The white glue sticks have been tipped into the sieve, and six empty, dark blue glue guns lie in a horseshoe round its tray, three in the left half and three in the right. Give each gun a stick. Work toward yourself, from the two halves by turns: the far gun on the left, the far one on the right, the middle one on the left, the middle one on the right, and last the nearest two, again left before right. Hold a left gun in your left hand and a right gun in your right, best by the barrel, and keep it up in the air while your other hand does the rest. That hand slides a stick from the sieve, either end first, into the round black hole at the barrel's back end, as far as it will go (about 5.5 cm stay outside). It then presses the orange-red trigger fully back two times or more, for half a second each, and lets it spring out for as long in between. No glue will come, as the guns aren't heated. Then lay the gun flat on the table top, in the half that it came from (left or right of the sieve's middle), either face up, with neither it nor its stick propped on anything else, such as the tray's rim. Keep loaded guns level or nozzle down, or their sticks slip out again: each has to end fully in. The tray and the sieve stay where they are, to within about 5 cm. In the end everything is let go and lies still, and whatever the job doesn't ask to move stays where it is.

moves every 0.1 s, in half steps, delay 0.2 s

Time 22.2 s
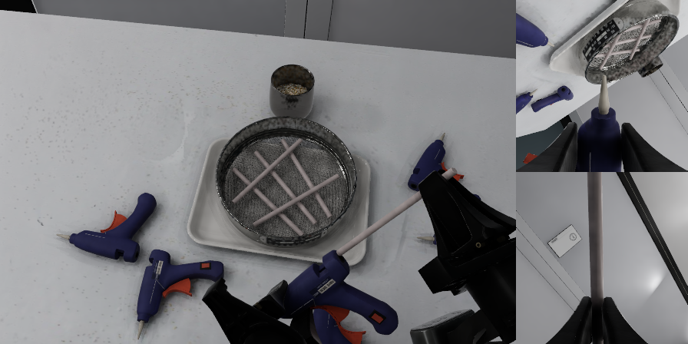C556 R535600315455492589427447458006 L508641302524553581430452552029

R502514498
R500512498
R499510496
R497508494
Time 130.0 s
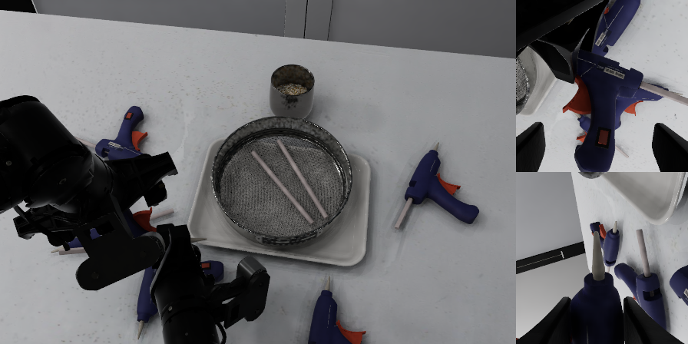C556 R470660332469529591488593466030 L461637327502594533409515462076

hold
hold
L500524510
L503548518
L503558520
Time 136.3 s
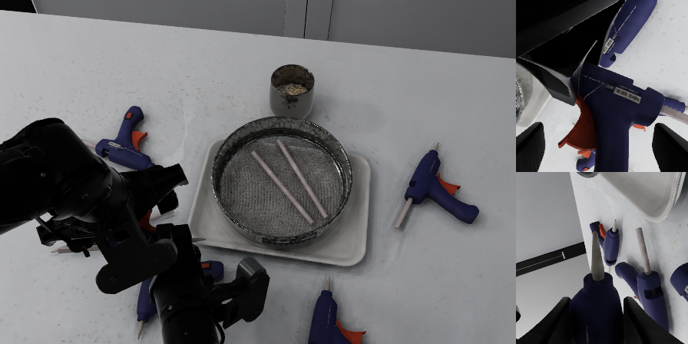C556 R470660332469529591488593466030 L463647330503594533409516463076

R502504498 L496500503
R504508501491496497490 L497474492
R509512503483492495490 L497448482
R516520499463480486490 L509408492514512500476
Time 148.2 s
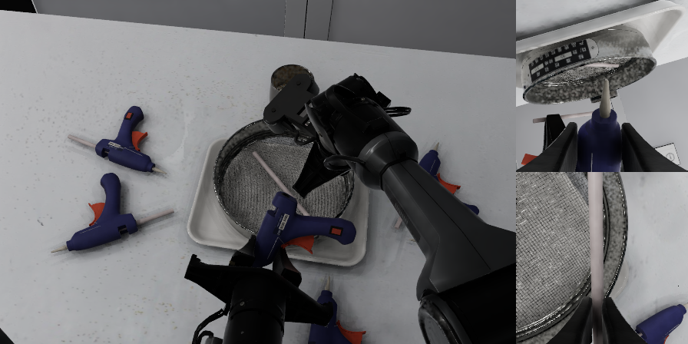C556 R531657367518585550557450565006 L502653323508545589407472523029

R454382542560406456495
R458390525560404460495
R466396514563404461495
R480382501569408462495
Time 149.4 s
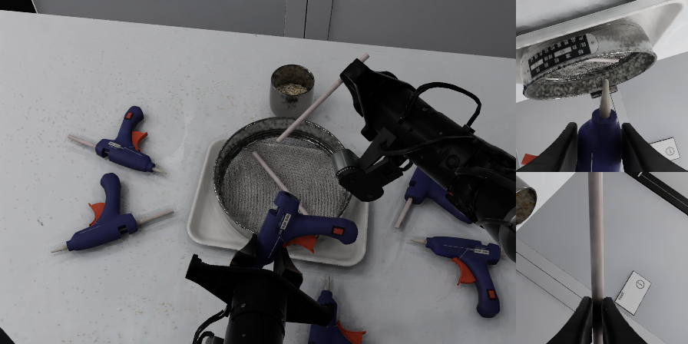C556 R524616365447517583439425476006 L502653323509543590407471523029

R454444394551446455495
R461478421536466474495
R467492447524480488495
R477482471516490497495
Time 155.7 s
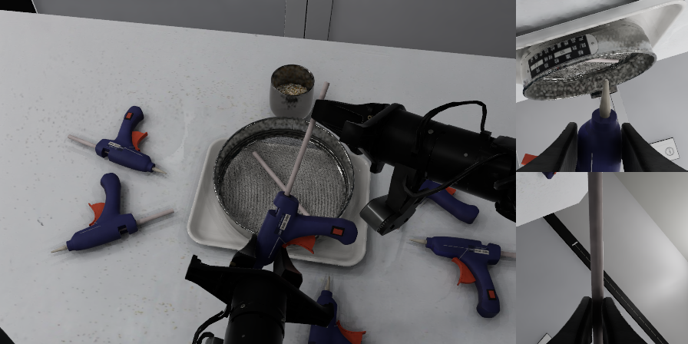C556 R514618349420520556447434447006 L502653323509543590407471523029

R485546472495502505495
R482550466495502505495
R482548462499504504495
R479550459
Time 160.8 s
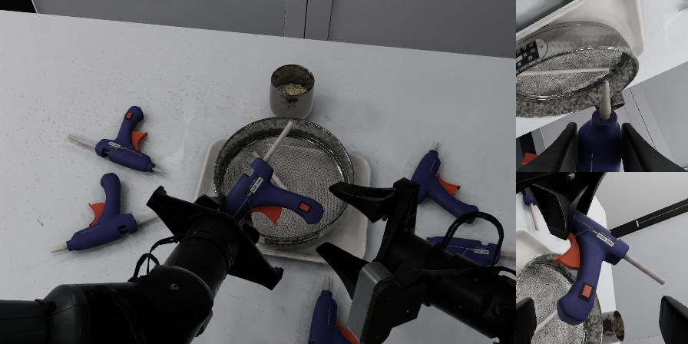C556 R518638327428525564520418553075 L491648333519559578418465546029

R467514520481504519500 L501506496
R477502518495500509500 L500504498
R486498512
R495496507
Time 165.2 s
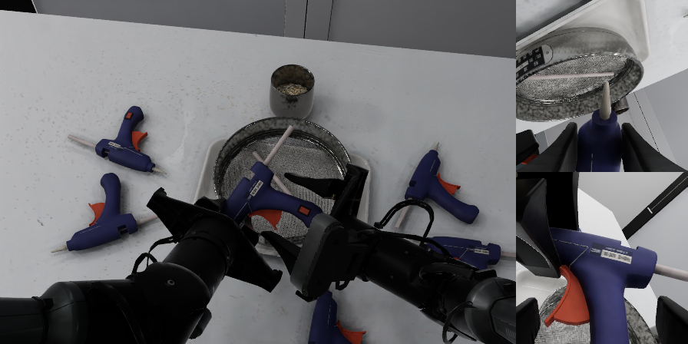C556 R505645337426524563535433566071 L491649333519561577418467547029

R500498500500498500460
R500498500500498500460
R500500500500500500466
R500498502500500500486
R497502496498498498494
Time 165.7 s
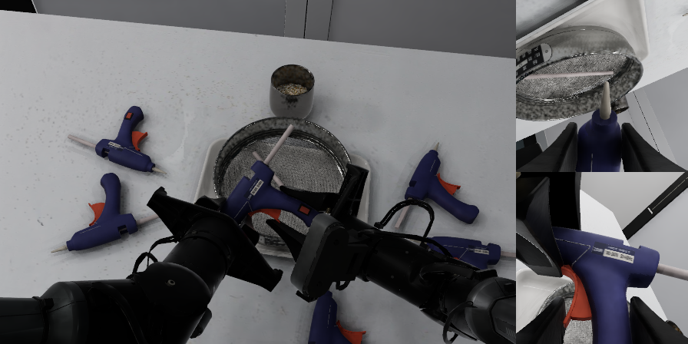C556 R506644338426523563535433565030 L491649333519561577419466547029

R497502496498498498495
R498502498498498498495
R498502498500498498505
hold
hold
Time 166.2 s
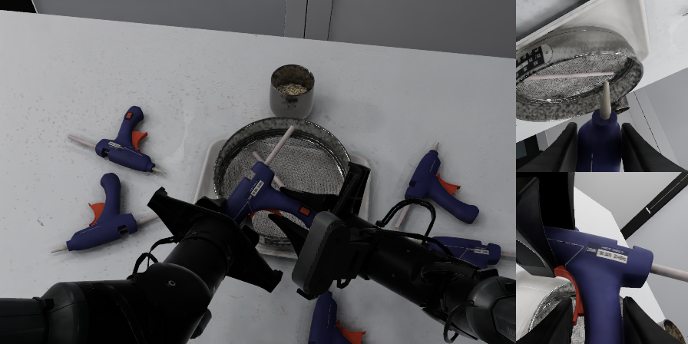C556 R506644338426523563535433566029 L491649333519561577418466547029

hold
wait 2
R500500498500500500540
R500500500500500500540
R500500500500502500534
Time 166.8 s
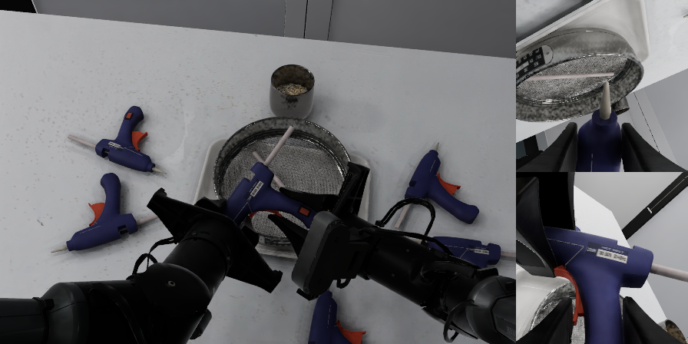C556 R505645337425524562534433566041 L491649333519561577418467547029

R505496505500504502514
R507496505
R507496505
R505496505
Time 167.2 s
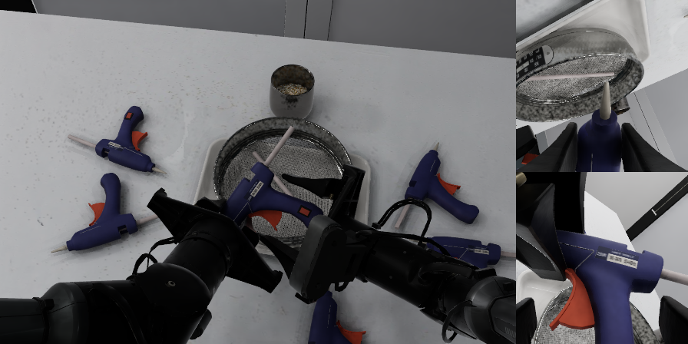C556 R505645337425524561533433567075 L491649332519561577418467547029

R505498503
R505498503
hold
R522492484 L491506495496496499490
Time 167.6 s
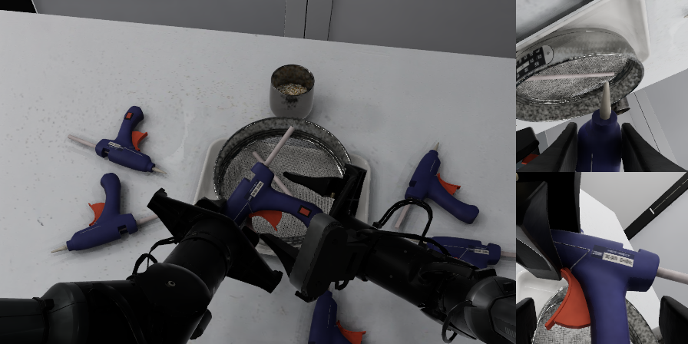C556 R505645337426524562534434567075 L491649332519561577418467547029

R541486465 L482514489489490498490
R560486458488514502476 L456536469470472491490
R564490457478526504476 L431558449453454484490
R543512477455548511488 L414574433438434478490
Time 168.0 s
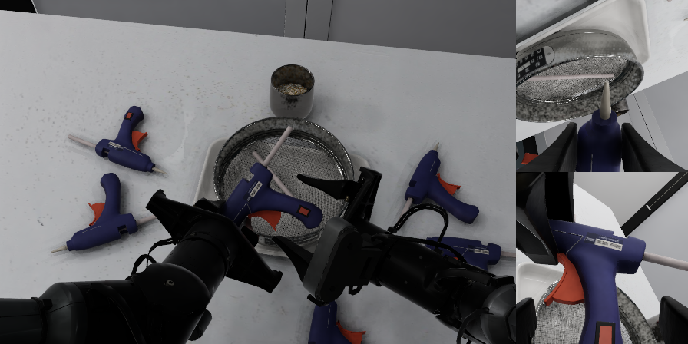C556 R512643334428525565536434566064 L490650331518564575416471546029

R524536498440564516500 L409578426431422475490
R512554500426572520500 L411580415424418480490
R509564490419572524500 L413584403420420483490
R515562481418572520500 L437596423440444490490
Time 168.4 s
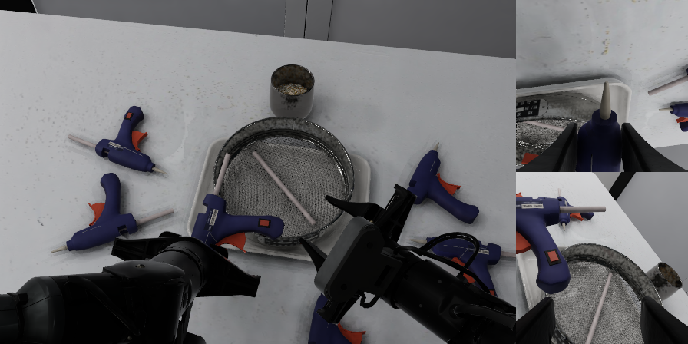C556 R517646331447540575560456566052 L478660321504585552401495516029

R519552481420574517500 L461608446461466496490
R525538482425578512500 L481592473482484499490
R531532481431582509500 L494574487492492499490
R526530473434586507500 L497544492496494499524
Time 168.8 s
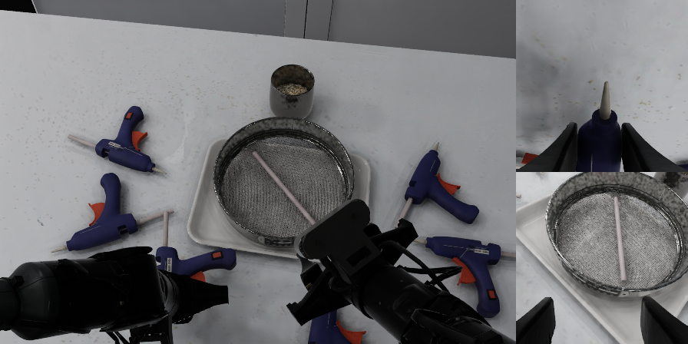C556 R521656327472569567587489547052 L471674311497596529400499493029

R519530466436588505500 L495524497498496500524
R507534458441578502500 L493514495498498500520
R498536452445570501500 L489514494
R493530457457550499500 L489514494
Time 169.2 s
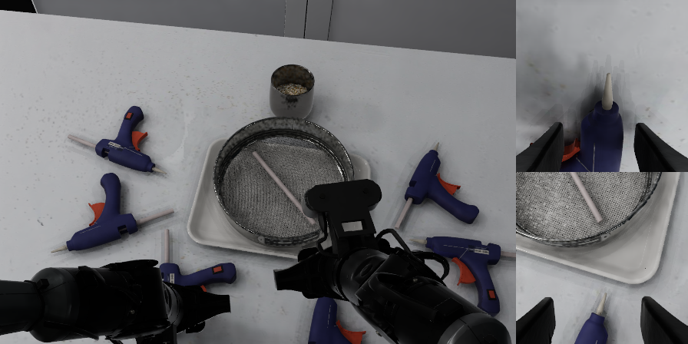C556 R525660322497588547600502502052 L472677311499596529400502491052

R490522465469536499500 L489514494
R493512481482518499500 L491510495
R494508491491508497500 L493508497
R496504499 L496504499
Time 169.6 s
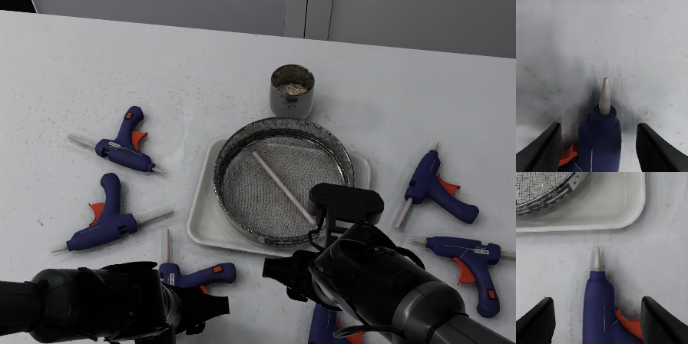C556 R524664315505596529598501478052 L471679311498596528400501491052

R498504500
R498504500
R498504500
hold
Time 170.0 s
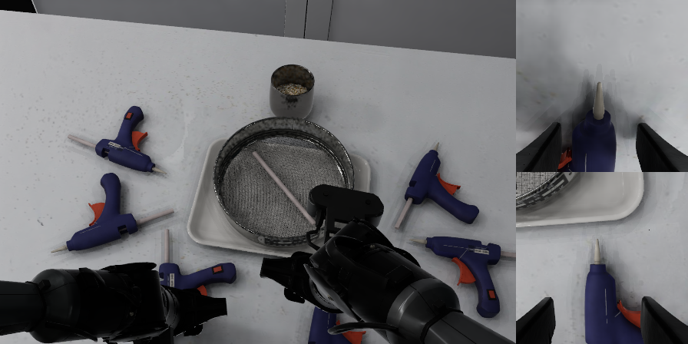C556 R524664315506596528597501477052 L470679310498596527400500491052

hold
hold
hold
hold
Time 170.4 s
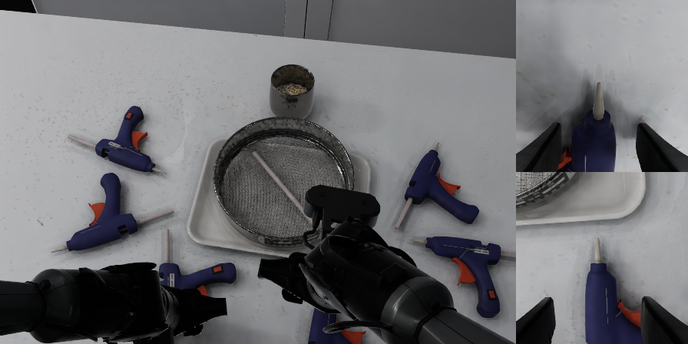C556 R524664315507596527597500477052 L470679310498596527400500491052

R502526502 L500472500
R503554504 L500444500
R503580504 L521414529501492496468
R502594500 L544394556502486489468
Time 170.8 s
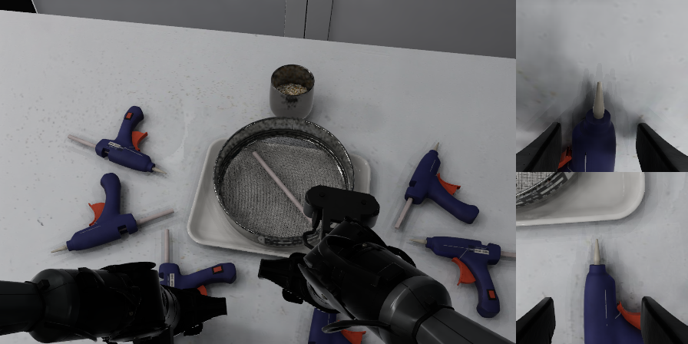C556 R524667316507596527597499477052 L470677310498596527400500490052

R500576498 L566406594505476481481
R498556498 L577424621504470475500
R498528498 L579444637504466475500
R498514498 L578452641502466477500
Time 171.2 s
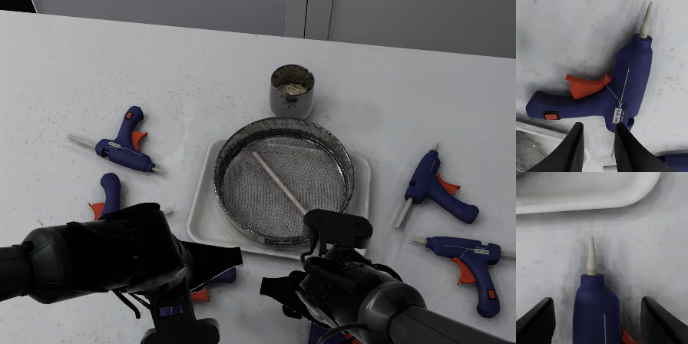C556 R524680316508596527597498477052 L479663324503595530403510479021

R499506496500500502460 L582462639500468478500
R501506496500500502460 L585468636498468476500
R501506496500500500462 L575486621496470476500
R501506496500500500471 L565500609494470477500
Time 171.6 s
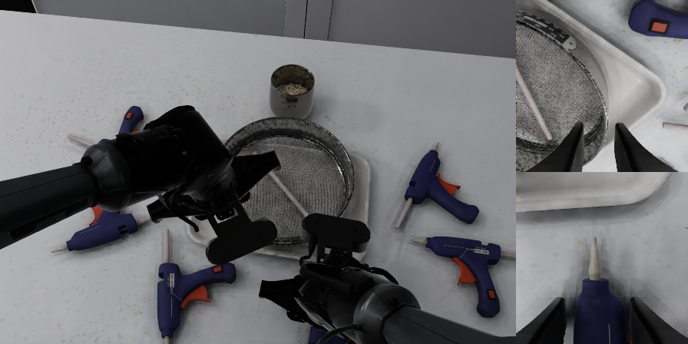C556 R524681316508596528597499477030 L493658349509594533411522461021

R501506496500500502471 L545506578495478481500
R501506496498500502471 L531506554495484485500
R502484498 L518498525498492490500
R502462500500500500490 L512490510499496494500
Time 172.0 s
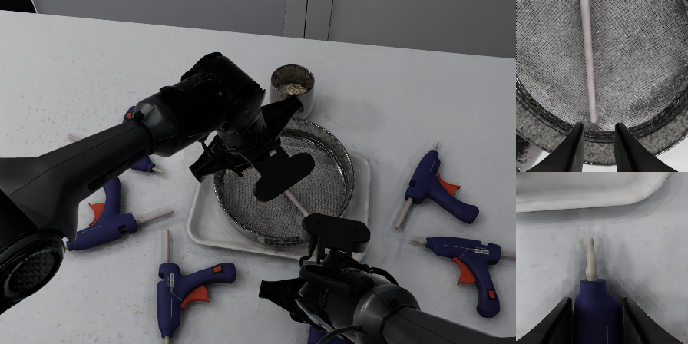C556 R524681316508596528597499477030 L501661364514594532419530449021

R504424499 L509486503
R503386504 L506484501
R501390504 L506486499
R502408502 L506486499
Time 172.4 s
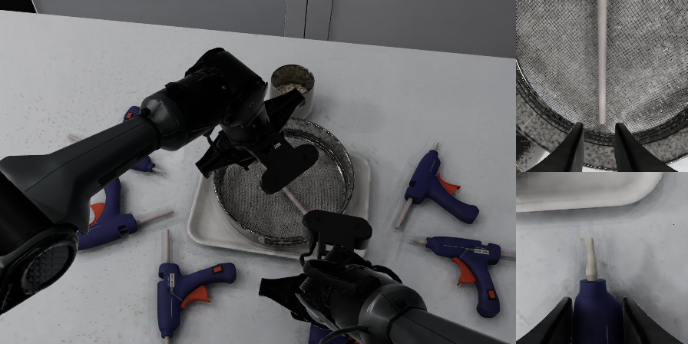C556 R524673316508596528597499477030 L502661366514594532420530448021

R504446497 L504488499
R502468500 L504490499
R500480502 L502494500
R501482504 L500494500
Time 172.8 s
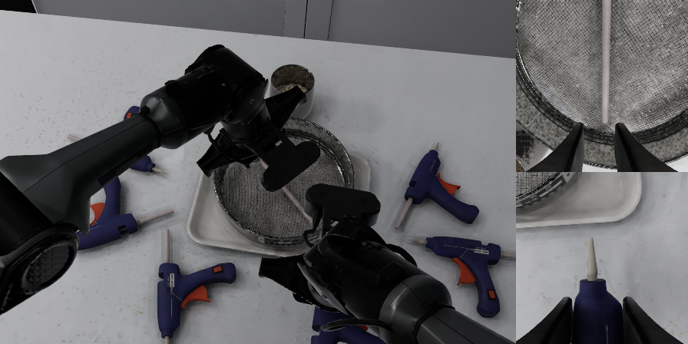C556 R524664315508596527597498477030 L502660365515594532421531447021

R499482504
R499482504
R499486504
R500492502
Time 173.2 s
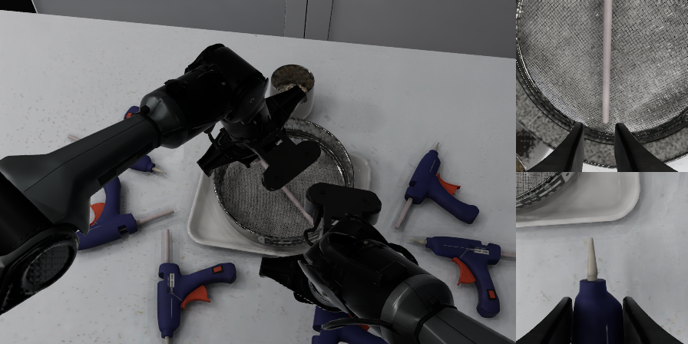C556 R524663315508596527597498477030 L502660365515594532421531447021

hold
hold
hold
hold
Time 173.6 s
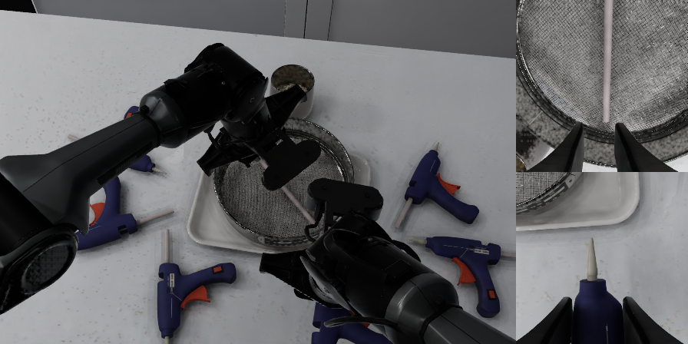C556 R524662315507596528597499477030 L502659365515593532421531447021

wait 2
L496528515495498505500
L495556529487498510500
L499582529484498513500
L503600518484500515500
L505586505488502512500
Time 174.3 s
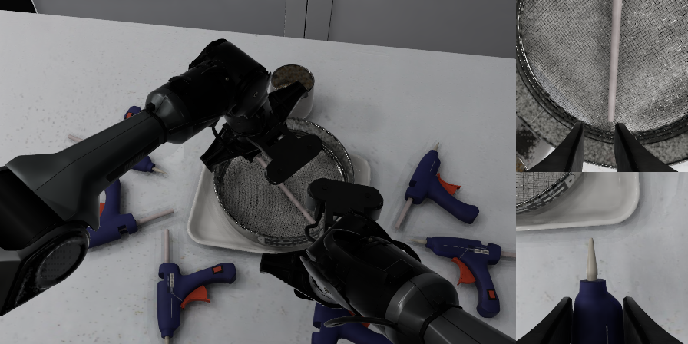C556 R524662315507596528597499477030 L503664370513595529422528444021

L509562503493502507500
L508534499
L508516499
L506514497
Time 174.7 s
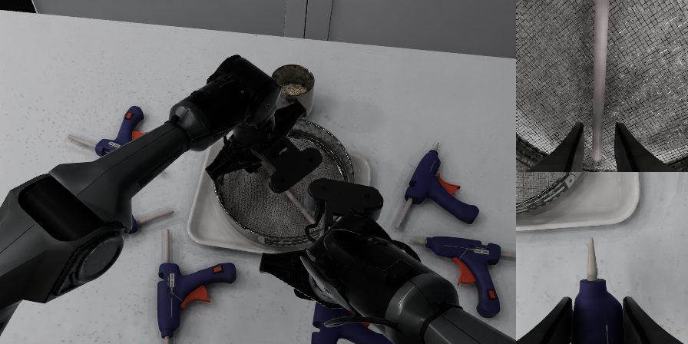C556 R524662315507596528597499477030 L502675371508597524421521442021

L504514497
L503514495
L503514495
L504514497
L502512498
L501512496
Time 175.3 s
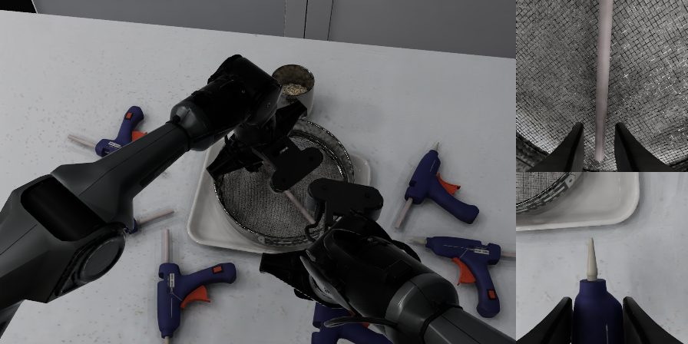C556 R524662315507596528597499477030 L503675371508597525421521443021

L499512496
L499512496
L499510496
L499510496
L499510496
R495498497497514509490 L499506496498500500480
R489498496493526517490 L499502496498500500480
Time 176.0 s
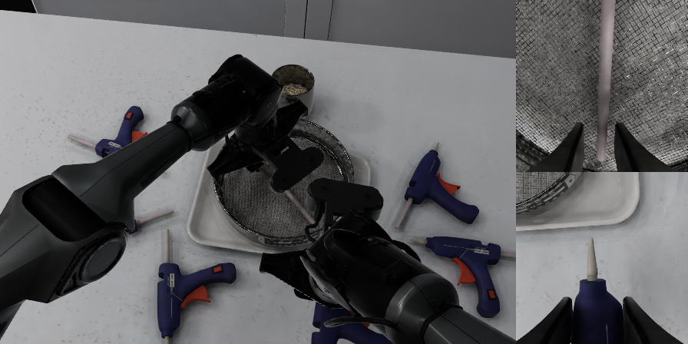C556 R524662315507596528597499477030 L503675371508597525421521443020

R478494491487550535490 L498500498500500500493
R468488489483568545490
R456480489481580554490
R449474488477584559490
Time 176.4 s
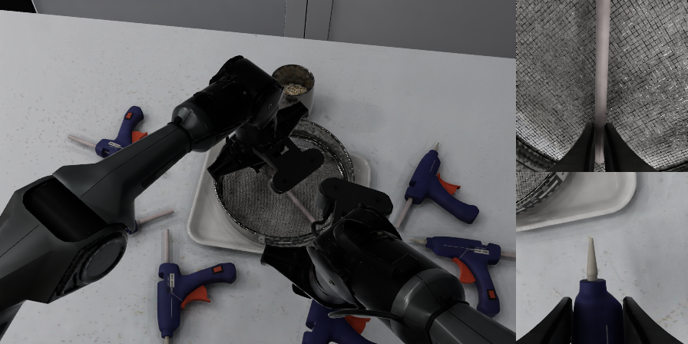C556 R522662314499598521589510457030 L503675371508597525420521443005

R441464489473584559490 L495484497502500498496
R438458490470582562490 L493468495503500495496
R431448487464578565490 L485430494513502490496
R426442484460576565490 L479392493522502486496
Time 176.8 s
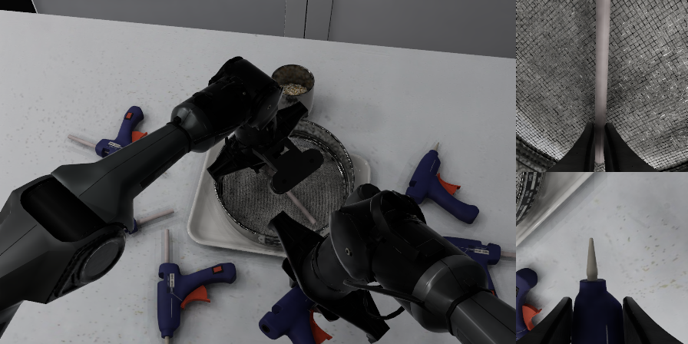C556 R513658311477596514554524419030 L503675370509596525420522444005

R428444480454572564490 L469340509553506487496
R429448475447570561490 L462300529582512493496
R437456474439568559490 L471282519599526488496
R442464471430566556490 L486280502603540483496
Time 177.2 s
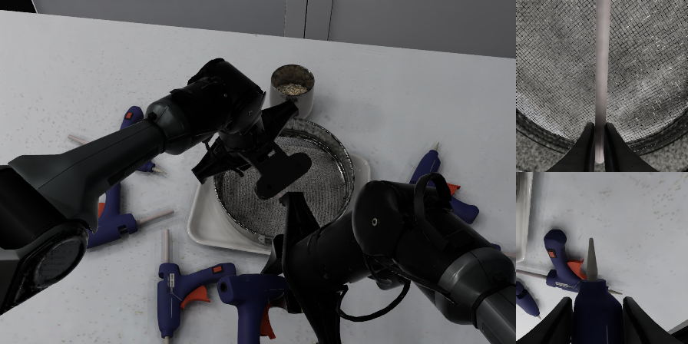C556 R501649308450586509509515402030 L497661368511591541418531452005

R450466478426564553490 L498288474592554467496
R453468485423562551490 L503292455580562454496
R461472494429554546490 L493292444572562447496
R467478499436546539490 L477288445570556444496
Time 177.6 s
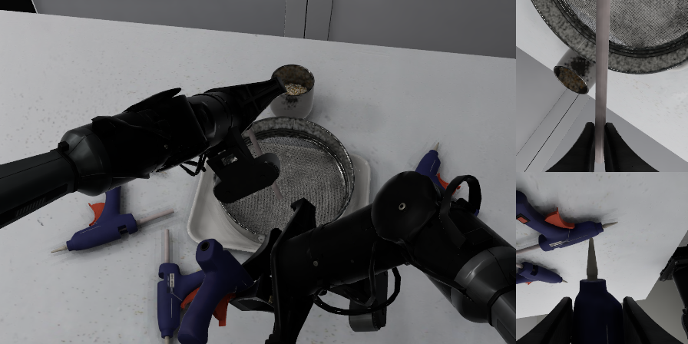C556 R492642305428570503474477406030 L495635364536560571416554497005

R476484500450534531490 L464288441575554453496
R484488501461524523490 L460290432579554463496
R490496500474514514490 L458308408582560480496
R494502499483506507490 L457328386584566494496
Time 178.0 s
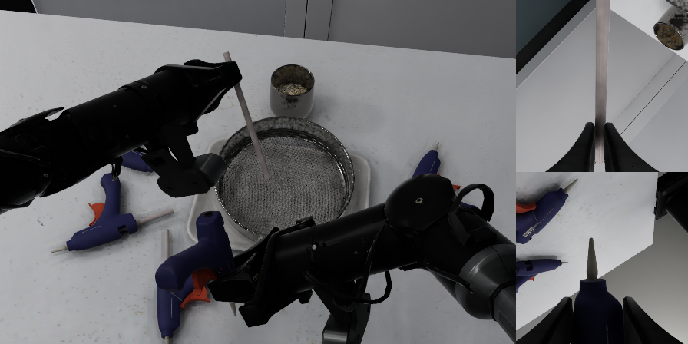C556 R488637306418557503462448423030 L491608356570521568438566542005

R495504497488504504490 L461392377568560505496
R495506497490502504490 L467448376552552510496
R497506496492502503490 L479492410532532507496
R497504496492500503490 L489508443519514503496
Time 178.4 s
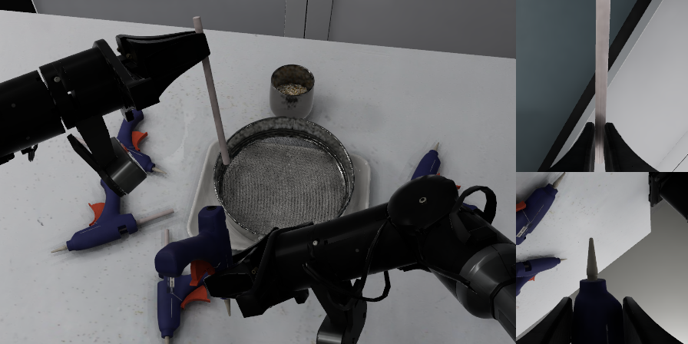C556 R488637306417555503461445426030 L485592340590500544461545580005

R497504496494500503490 L491498473512502500496
R498502498 L490482487510498496496
L489468494509498494496
L491466493509498494496
